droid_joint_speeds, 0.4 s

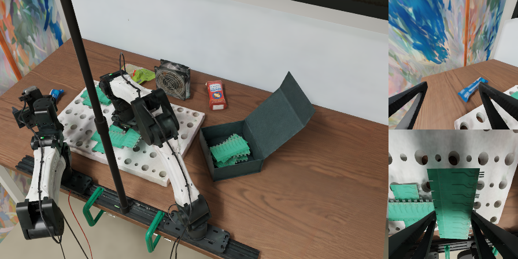R joints 60 126 109 -75 9 59, 235 98 108, 13 -11 -99, 1 -99 11, 59. L joints 32 1 3 -7 -37 0, 121 445 207, 36 93 -6, 93 -36 -6, 91. Camera -445 -429 1050, 61 26 -75, 40 -92 1

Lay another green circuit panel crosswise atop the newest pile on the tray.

[0.16, 0.36, 0.60, -0.28, 0.03, 0.14, 0.47, 0.00, 0.00, 0.00, 0.00, 0.00, 0.00, 0.00]
